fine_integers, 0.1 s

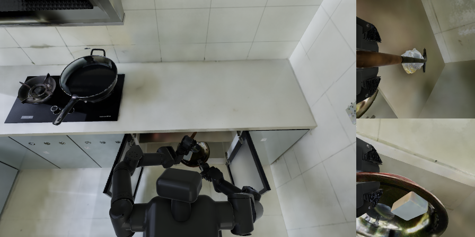R 436 -148 -431, 57 25 -79, 71 35 62, 15. L 560 -81 -236, 76 -38 -53, -52 -84 -14, 27. Camera -88 0 1116, 52 1 -85, -2 -100 -2
43649,-14811,-43053,14206,22551,7632,1493,56004,-8057,-23608,24950,-8105,14392,2673

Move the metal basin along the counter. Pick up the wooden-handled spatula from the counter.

43654,-14802,-43046,14217,22545,7636,0,55911,-6978,-23561,25329,-7219,13450,0
